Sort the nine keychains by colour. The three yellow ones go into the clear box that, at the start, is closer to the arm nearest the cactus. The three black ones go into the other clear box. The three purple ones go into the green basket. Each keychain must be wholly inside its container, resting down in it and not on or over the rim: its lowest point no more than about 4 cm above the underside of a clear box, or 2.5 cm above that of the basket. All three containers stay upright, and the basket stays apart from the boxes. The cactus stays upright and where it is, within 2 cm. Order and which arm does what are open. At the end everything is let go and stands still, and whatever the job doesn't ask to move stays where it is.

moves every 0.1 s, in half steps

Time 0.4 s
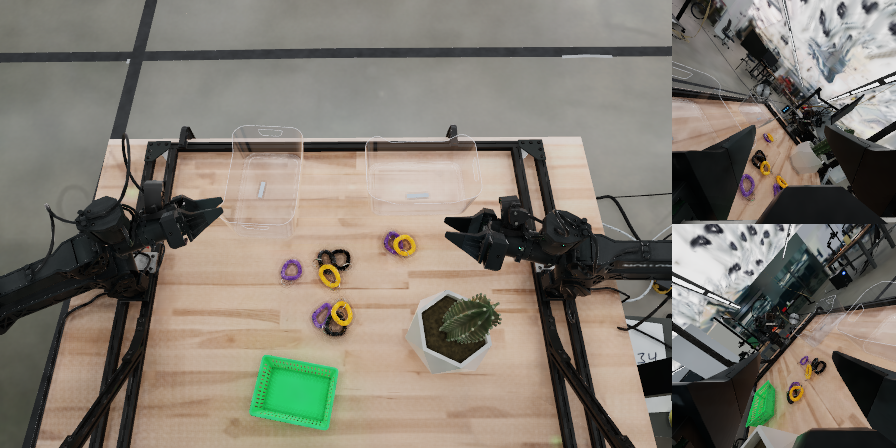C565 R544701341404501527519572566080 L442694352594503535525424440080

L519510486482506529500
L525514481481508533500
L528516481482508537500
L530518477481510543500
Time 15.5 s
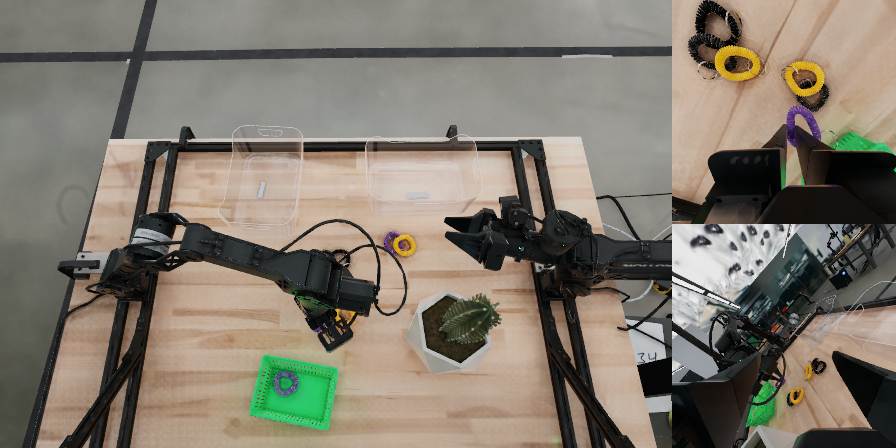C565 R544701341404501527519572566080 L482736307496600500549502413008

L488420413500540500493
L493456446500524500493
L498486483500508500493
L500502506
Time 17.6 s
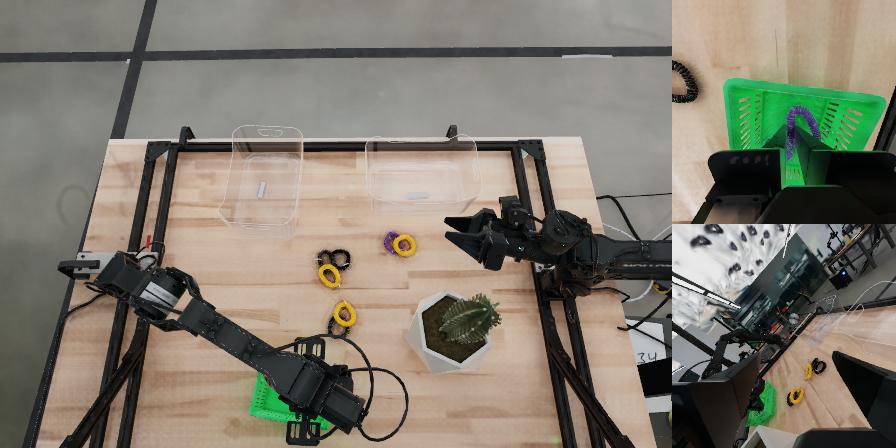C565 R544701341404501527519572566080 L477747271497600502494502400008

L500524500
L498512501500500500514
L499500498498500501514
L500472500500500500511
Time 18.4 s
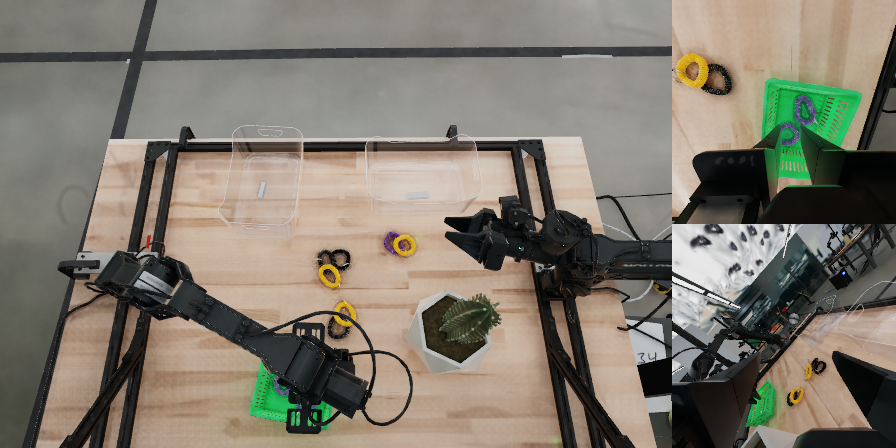C565 R544701341404501527519572566080 L478734277497600501496501400020

L501480513
hold
hold
hold
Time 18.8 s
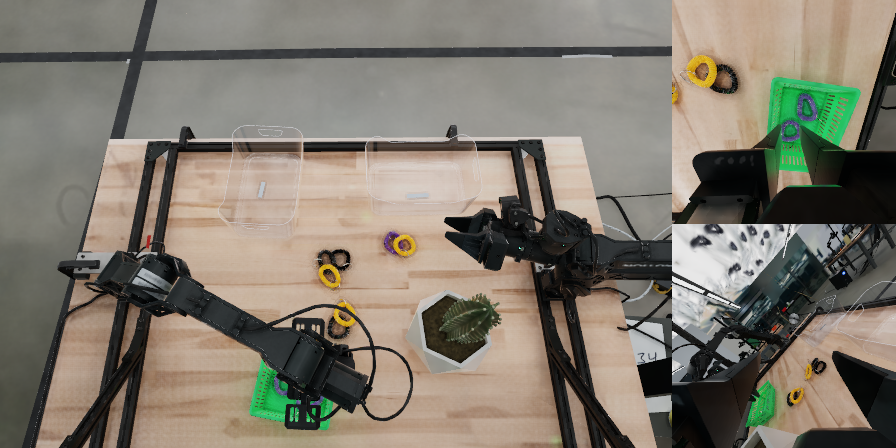C565 R544701341404501527519572566080 L478733277497600501495501400020

hold
L506502516
L523506557
L541512615
L546516666
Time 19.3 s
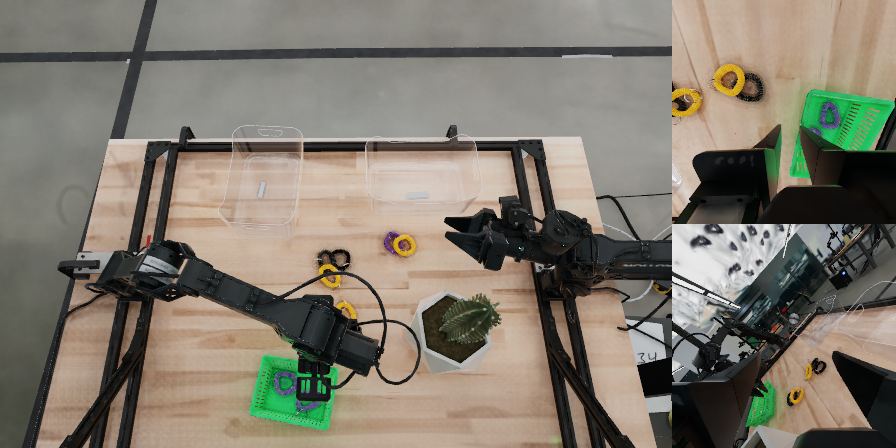C565 R544701341404501527519572566080 L482734288497600501496501400020

L537520698
L518522712503500500500
L498520708
L480518684
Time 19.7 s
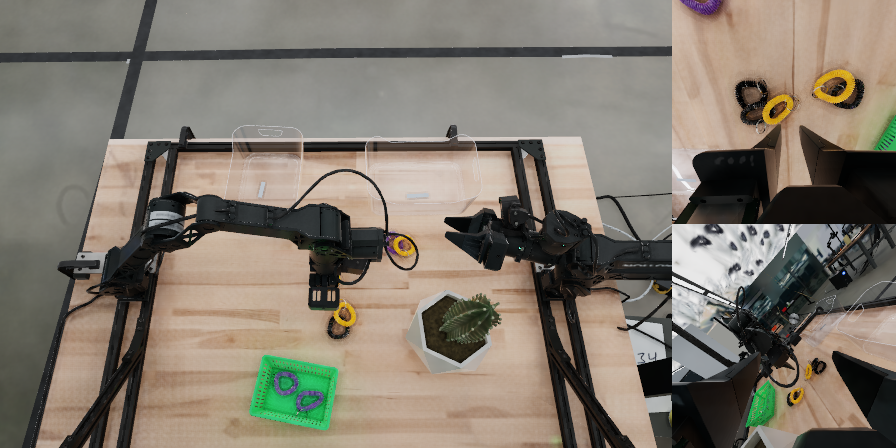C565 R544701341404501527519572566080 L486738334497600501496501400020

L472514641
L477510586
L489504533
L497500505
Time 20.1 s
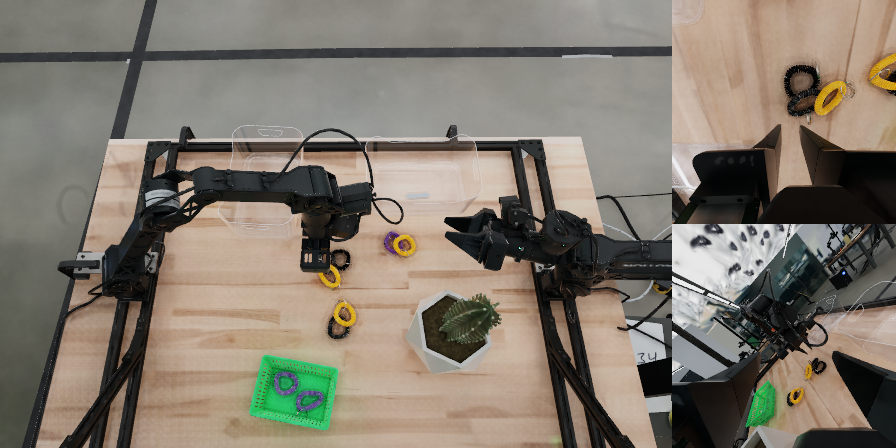C565 R544701341404501527519572566080 L483740349497600500496500400020

hold
hold
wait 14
L511514498500504500500
L520530496500510500500
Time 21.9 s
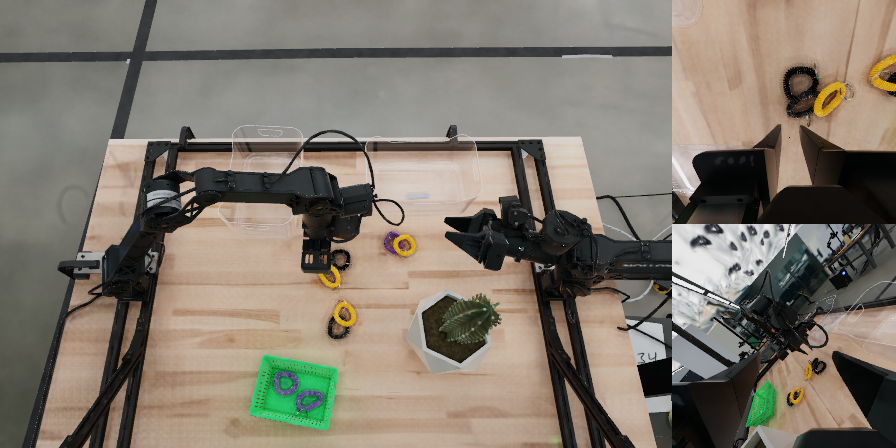C565 R544701341404501527519572566080 L484741349497600500494500400020

L523538496500512500500
L521538497500512500500
L513532497500508500500
L504530499
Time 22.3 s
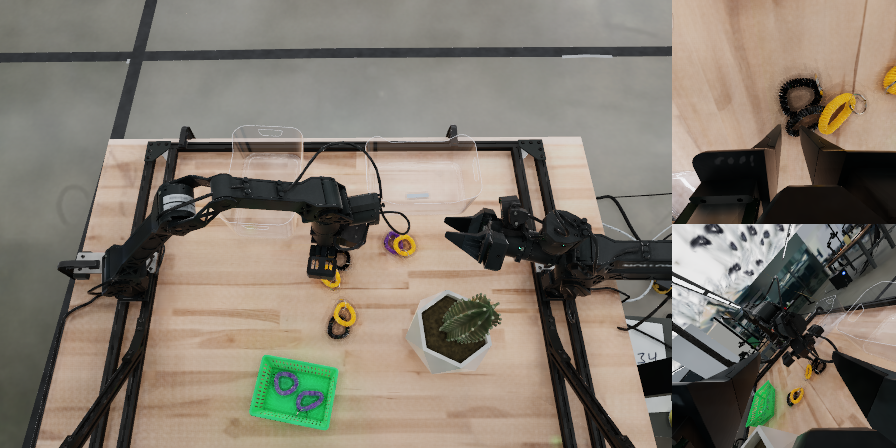C565 R544701341404501527519572566080 L487748348497600500488500401020

L500526500
L500524500
L501518502
L500516500
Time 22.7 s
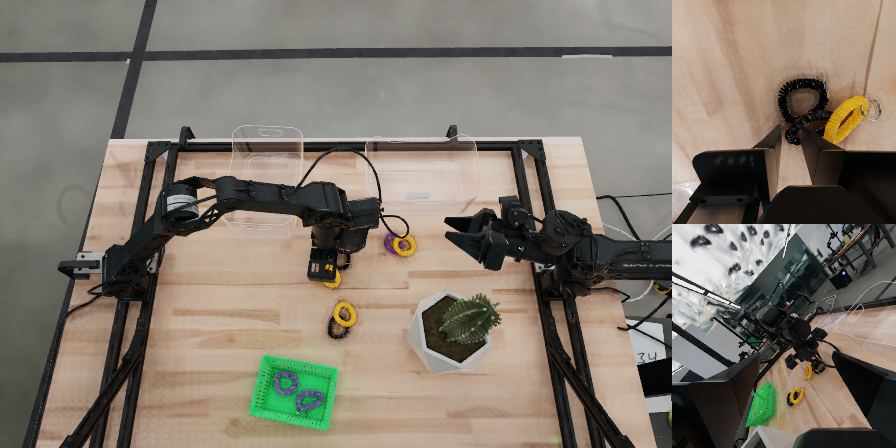C565 R544701341404501527519572566080 L487752348497600500488500401020

L498510501498500501480
L500504500500500500480
L500504500500500500490
L499504498498500501494
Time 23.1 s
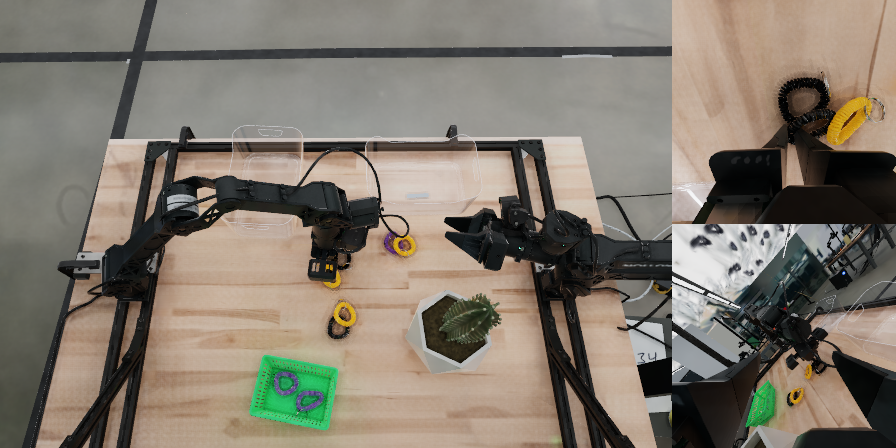C565 R544701341404501527519572566080 L487753348498600501488500401007

L499502498498500501494
L499504498500500500494
L499474498
L497446500
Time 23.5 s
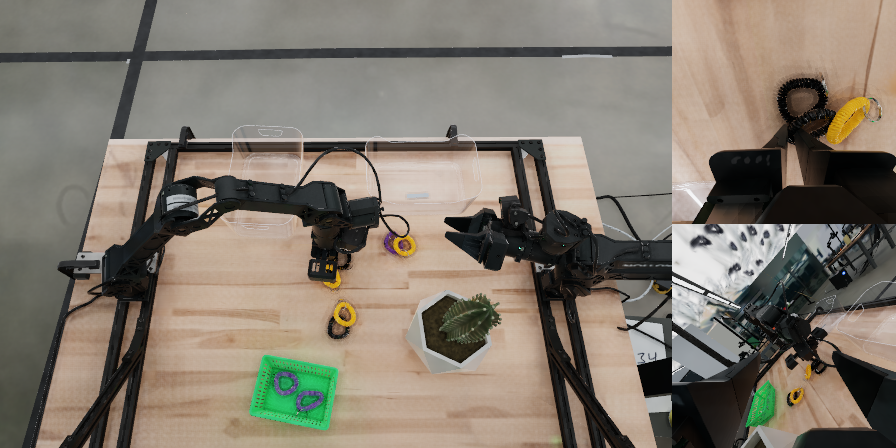C565 R544701341404501527519572566080 L487750348497600500488500401007

L500410500500486494494
L501388502502470487494
L482388519501462483494
L463396537500462484494
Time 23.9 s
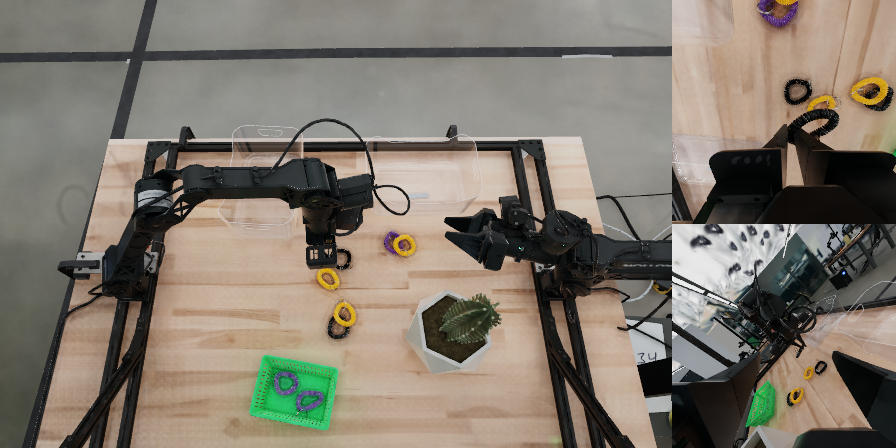C565 R544701341404501527519572566080 L485729350505600502507501400007

L448410556498464483494
L440420562497464481494
L434430568497468481494
L434432570499472480494
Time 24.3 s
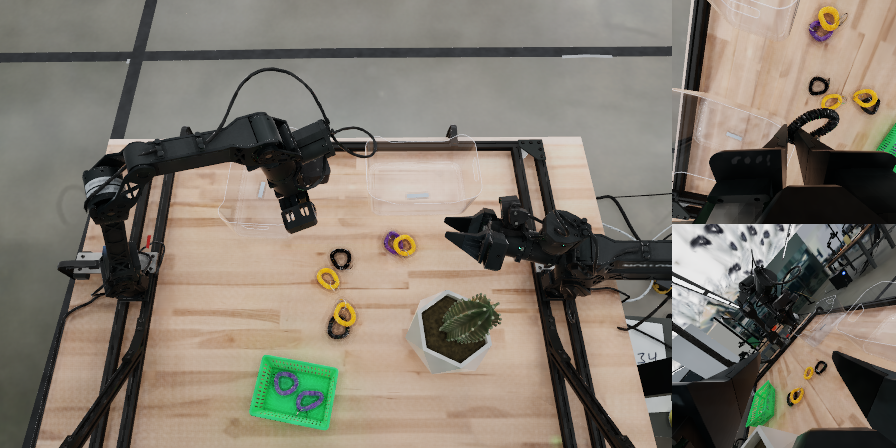C565 R544701341404501527519572566080 L475715361515599502528498404007

L460460540499484487494
L486486512500494494494
hold
hold
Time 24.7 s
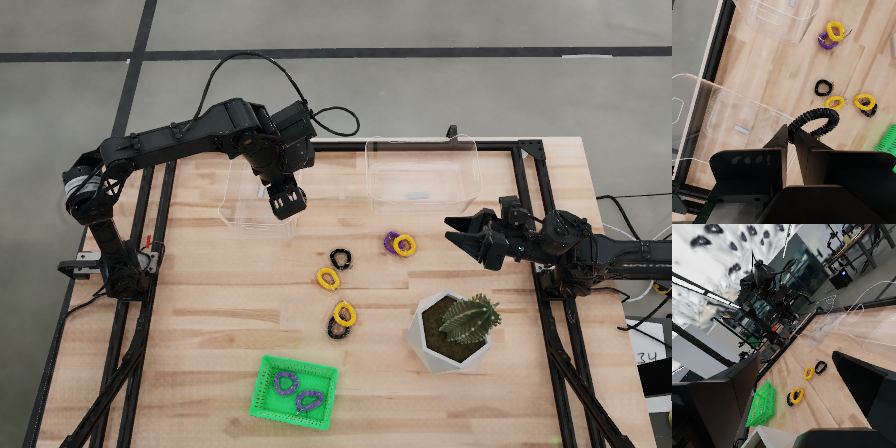C565 R544701341404501527519572566080 L470710366521598504535496406007

hold
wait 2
L489516518500500506494
L477532538501500513494
L470542547500498516494
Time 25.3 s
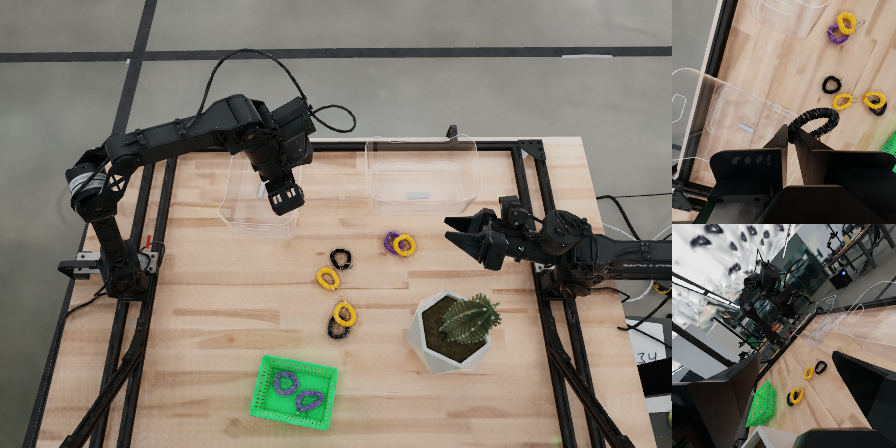C565 R544701341404501527519572566080 L468714371516599503536497407007

L470542545499498514494
L469542540498498513494
L466542540496500514494
L465542539496500514494
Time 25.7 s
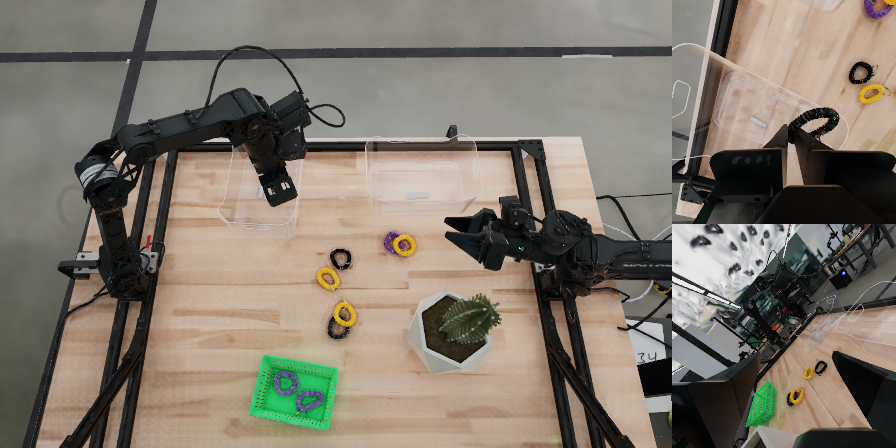C565 R544701341404501527519572566080 L461722379507600501537499407006

L465544539497500515494
L467548532496500514494
L471552528495500512494
L479556521498500507494
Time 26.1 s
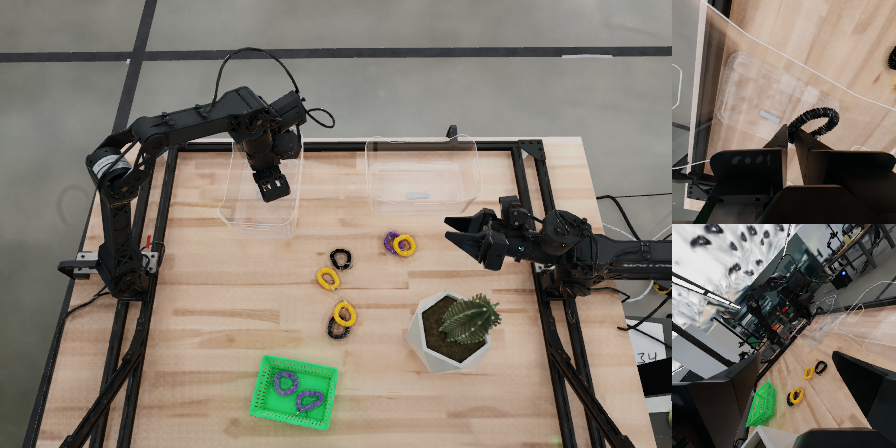C565 R544701341404501527519572566080 L455731385498600499537499407006

L485560516
L491556508
L495552504
L498542501
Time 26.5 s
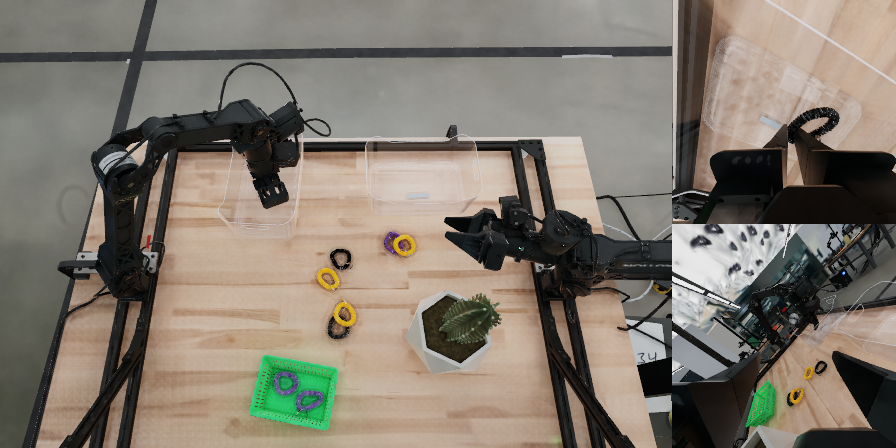C565 R544701341404501527519572566080 L453742386498600499537500407006

L500536503
L500528503
L500522500
L499510498498500501516
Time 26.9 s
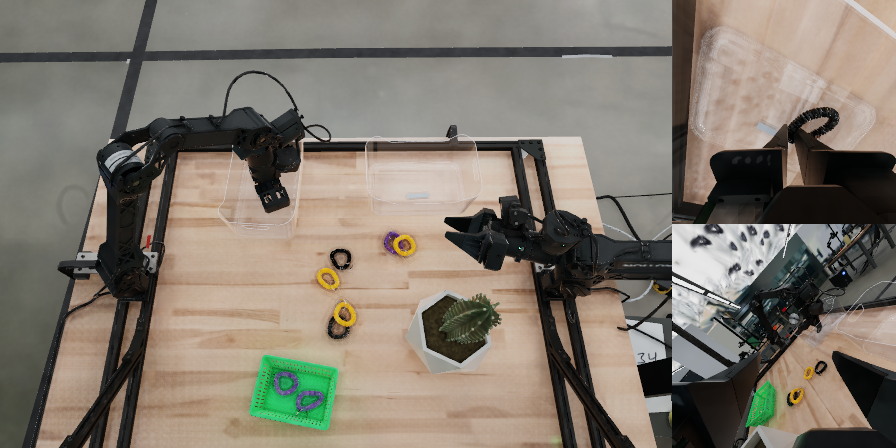C565 R544701341404501527519572566080 L453747386498600499537500407007

L499500498498500501516
L500472500500500500512
L498448501
L521418484503516495500
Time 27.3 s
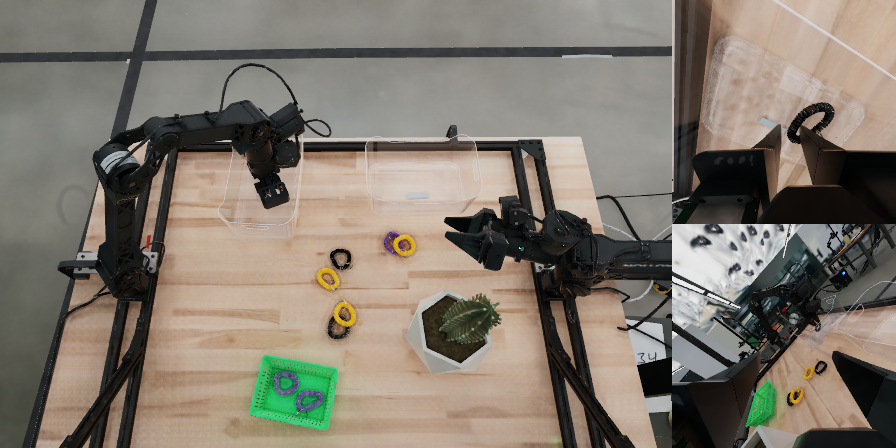C565 R544701341404501527519572566080 L453742386498600499537500407020

L537406463502532490500
L556410449502540487500
L565422444501538489500
L571428438502530493500
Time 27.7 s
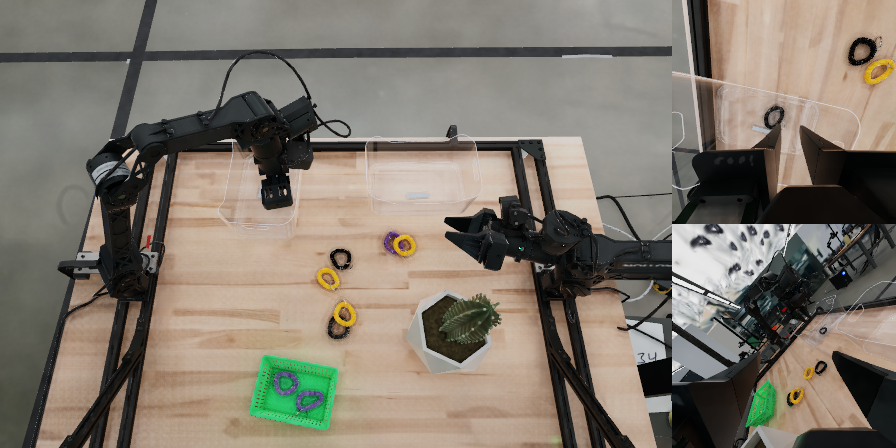C565 R544701341404501527519572566080 L465723376506600500512499401020

L573432434503522495500
L544462459502512496500
L512488490
L498502504
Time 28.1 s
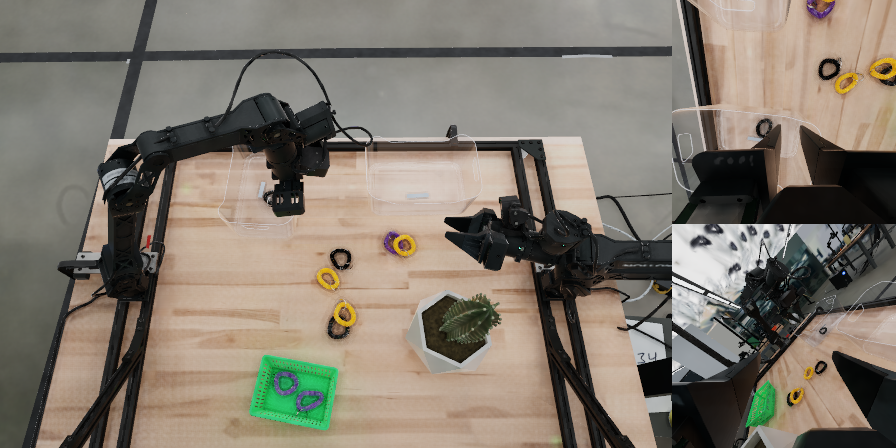C565 R544701341404501527519572566080 L472716370508600500505500400020

hold
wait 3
L532532482498502501500
L597606435500510500500
L637670381500516500500
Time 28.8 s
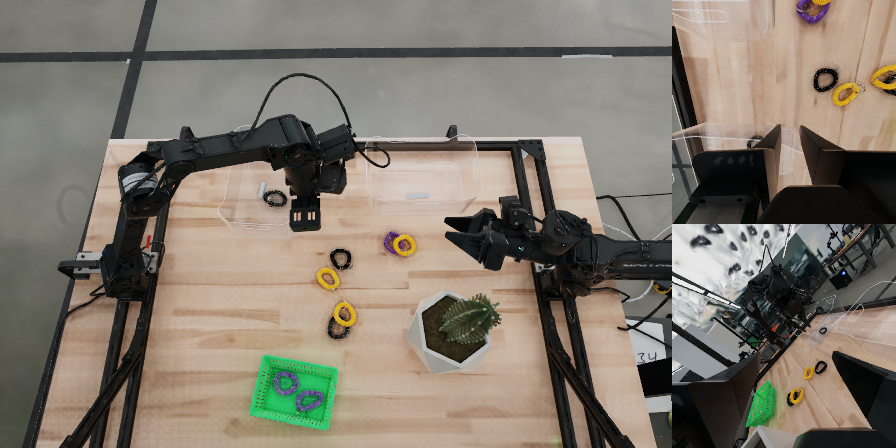C565 R544701341404501527519572566080 L484730361507600500500500400020

L606654384500512500500
L545574442
L509514492
L501498504
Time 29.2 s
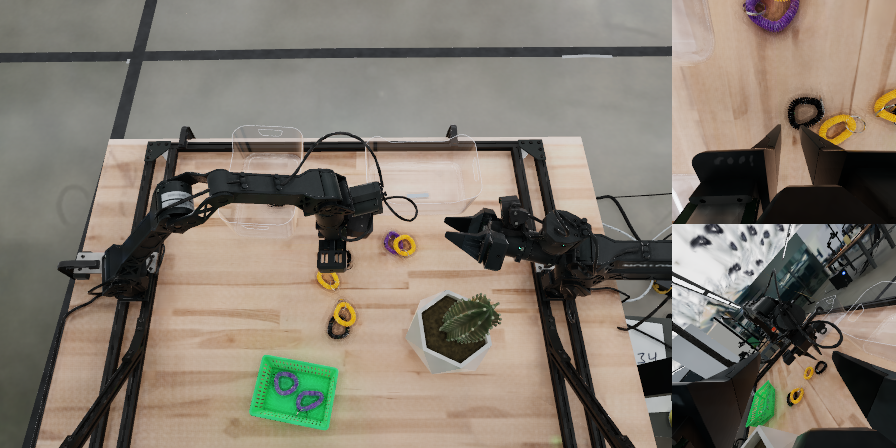C565 R544701341404501527519572566080 L493745350507600499497500400020

hold
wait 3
L513508497499500511500
L525518492501500523500
L516526494502500517500
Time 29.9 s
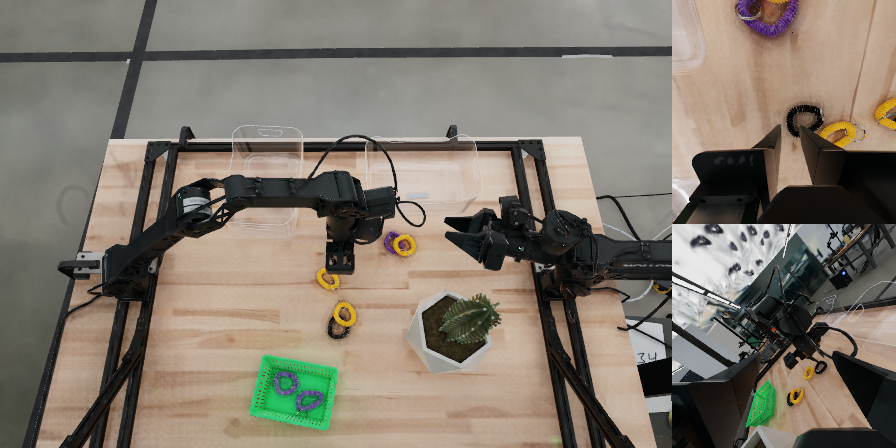C565 R544701341404501527519572566080 L496747349498600500496500400020

L503530497501500507500
L501528502
L500524500
L501520502
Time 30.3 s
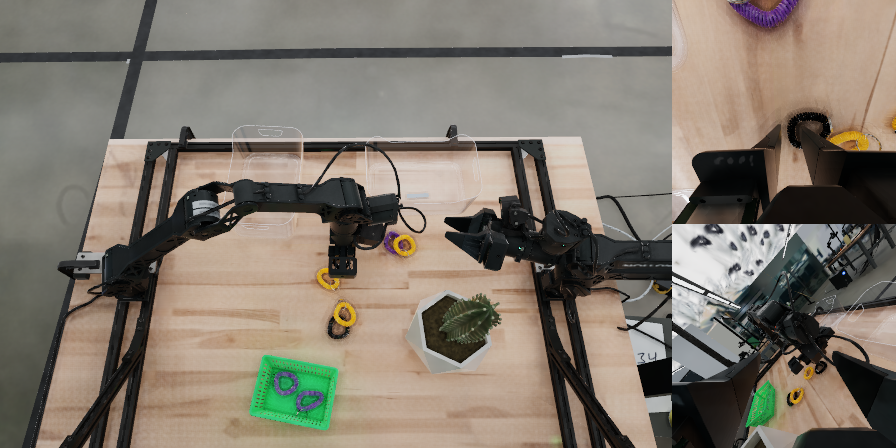C565 R544701341404501527519572566080 L496752349497600500496500400020

L498516501
L499506498498500501480
L499506498498500501480
L499506498498500501490
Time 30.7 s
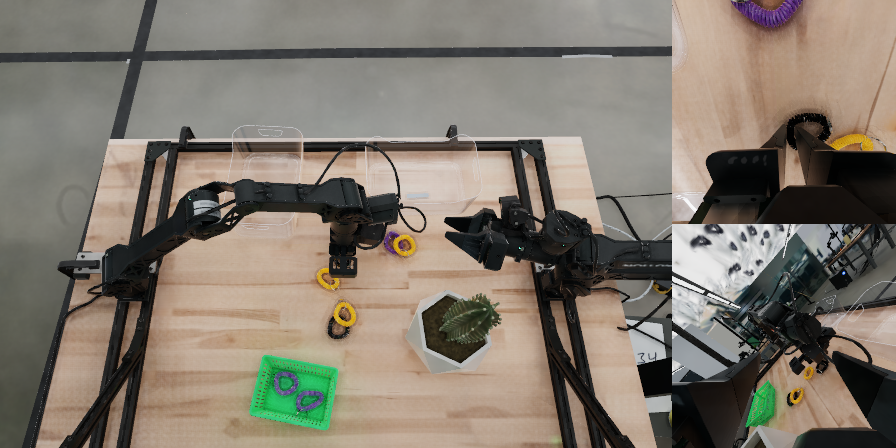C565 R544701341404501527519572566080 L496753350498600501497501400009

L496506498498500501491
L497506497498500501491
L497506497498500501491
L497478497
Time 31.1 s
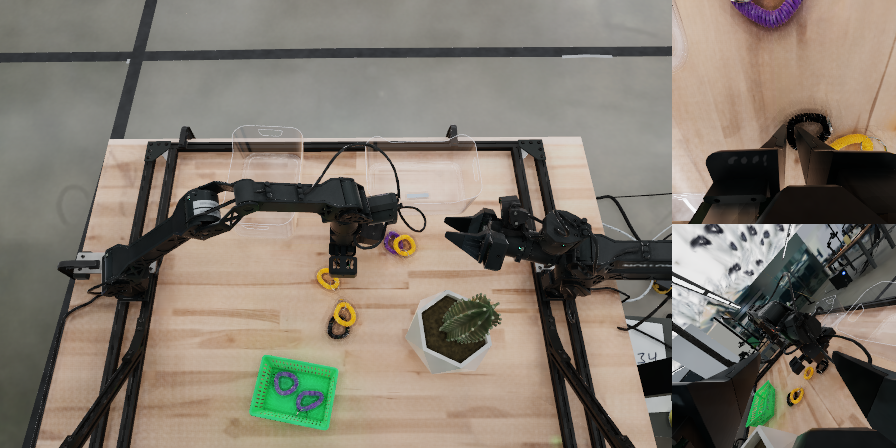C565 R544701341404501527519572566080 L496752350498600500497500400009

L496450498
L499412498500502494491
L500388500504504486491
L479388516504504483491
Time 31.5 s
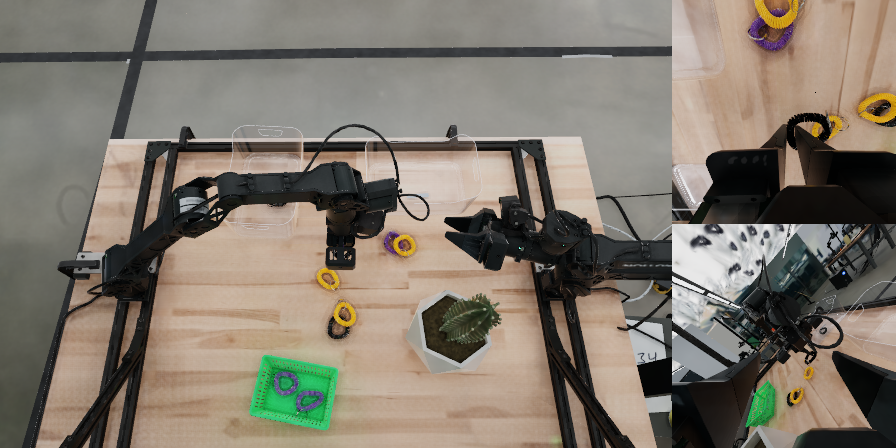C565 R544701341404501527519572566080 L496735350503600501495501400009

L460396530504502483491
L440414547503500485491
L430424553504500483491
L424432558504500483492
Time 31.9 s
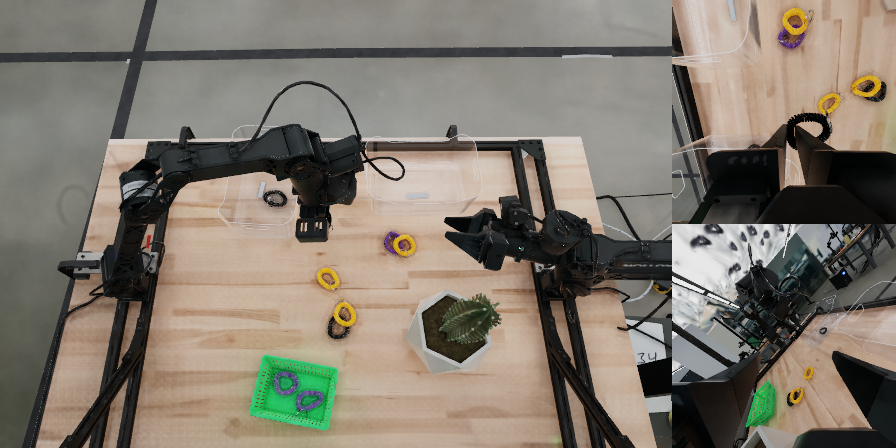C565 R544701341404501527519572566080 L484717359515599503495504400009

L422434560503500485492
L454460535502500490492
L484486512
hold
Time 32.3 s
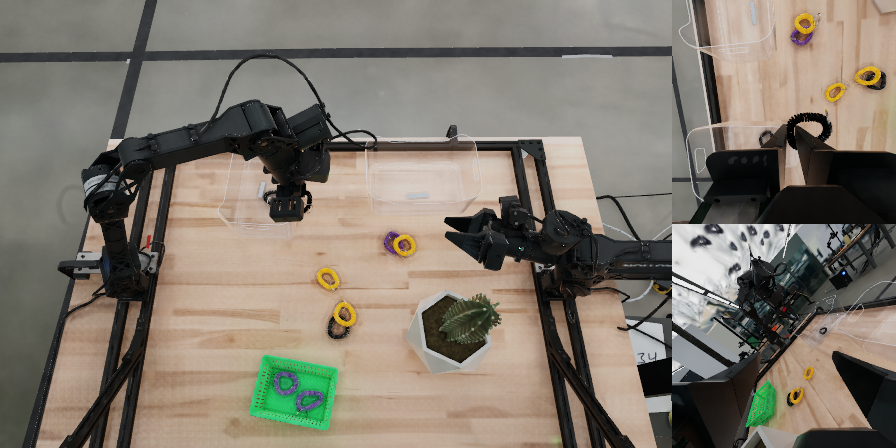C565 R544701341404501527519572566080 L477710365521598504494506400009

hold
hold
L484514519498498504492
L468528536499498508492
L459536544501500513492
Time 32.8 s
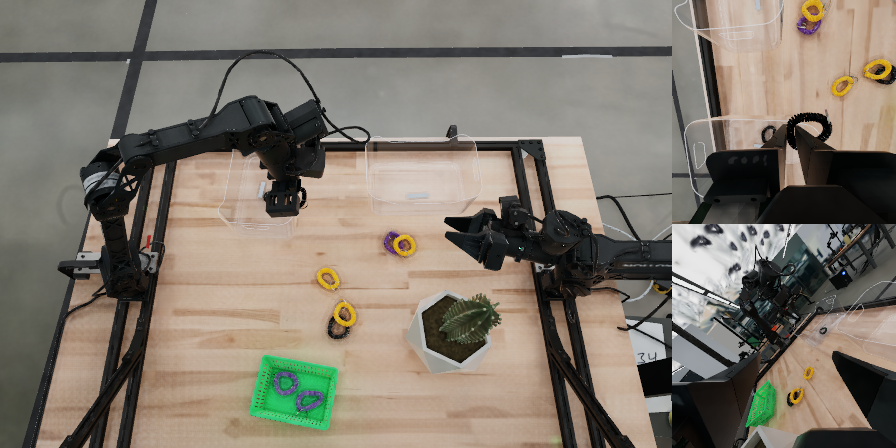C565 R544701341404501527519572566080 L474713369518598504496504400009

L460534543502502511492
L457532542501500510492
L455532539499500511492
L453532538499500511492
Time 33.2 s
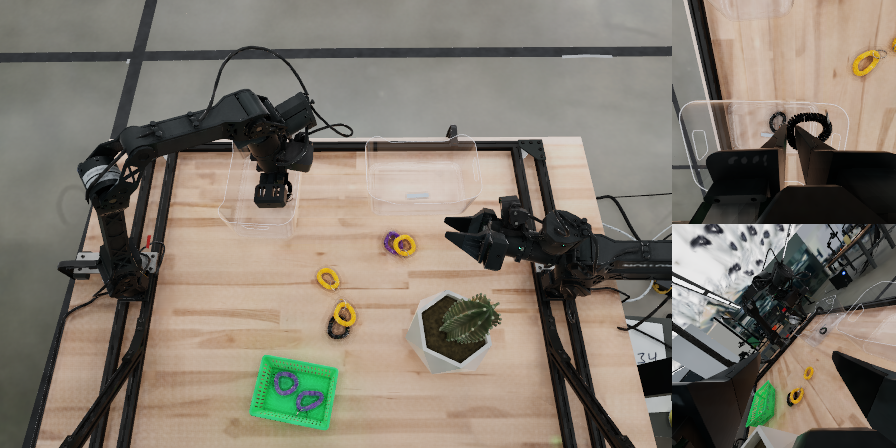C565 R544701341404501527519572566080 L464720378510599503495504400009

L452530536498500510492
L451532535496500511492
L451534532496500511492
L455540528496500511492
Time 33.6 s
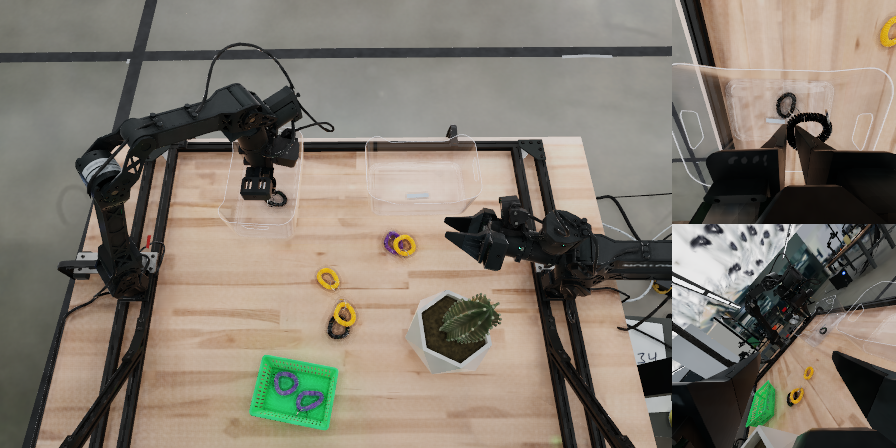C565 R544701341404501527519572566080 L454727384502600501495501400009

L457546524495502512492
L468554518498500507492
L476558513
L487558506
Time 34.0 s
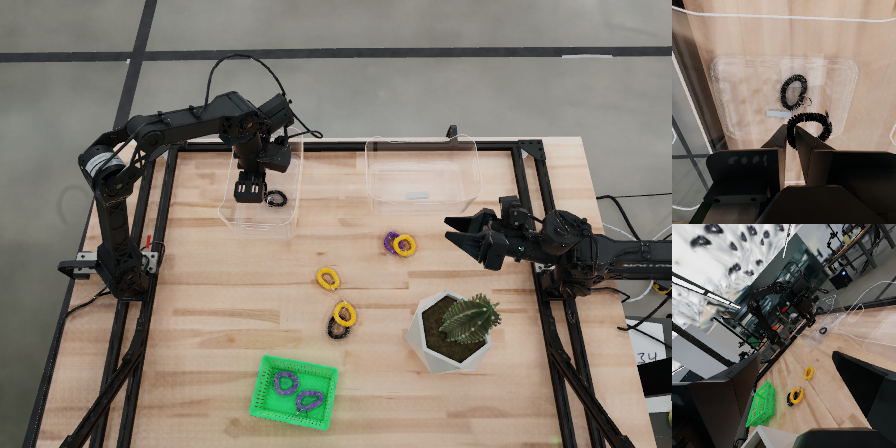C565 R544701341404501527519572566080 L448738387498600499495499400009

L495554504
L498544501
L500536500
L501526502
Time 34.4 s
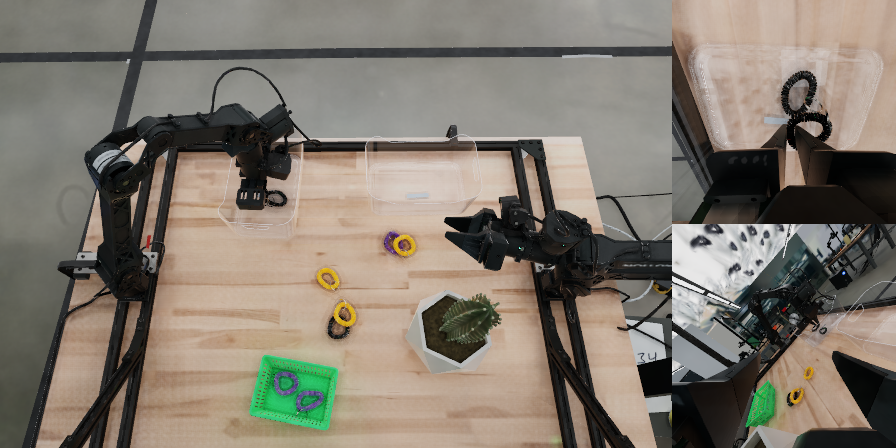C565 R544701341404501527519572566080 L447746387498600499495499400009

L500522500
L500510500500502500514
L500500500500502500514
L501470502500500500512
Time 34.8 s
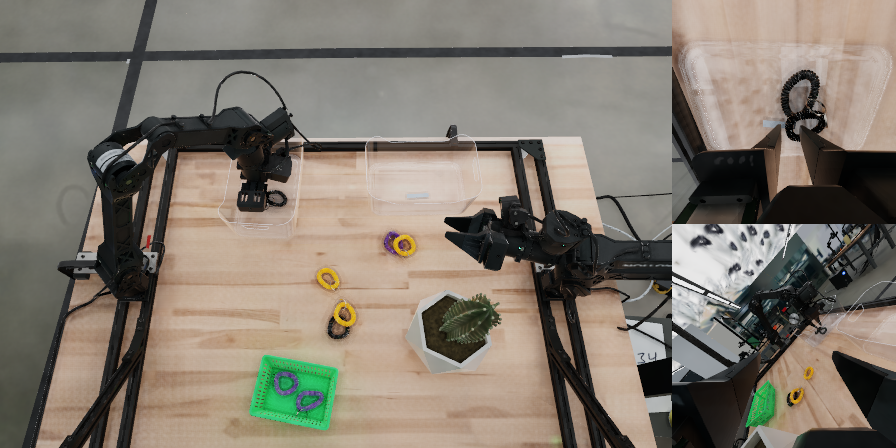C565 R544701341404501527519572566080 L447747388498600499494499400021

L498446501
L499410498500500500508
L499390498500500500508
L489380491502500499505
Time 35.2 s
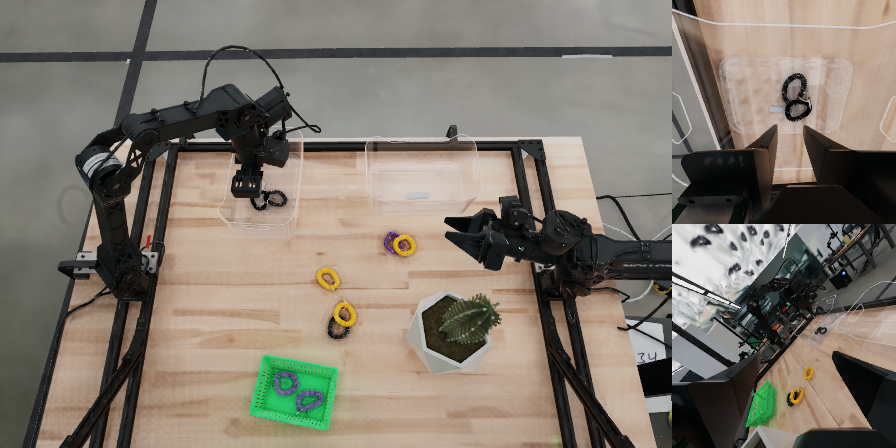C565 R544701341404501527519572566080 L448732388498600499494499400029

L476386478
L481434484
L495478497
hold
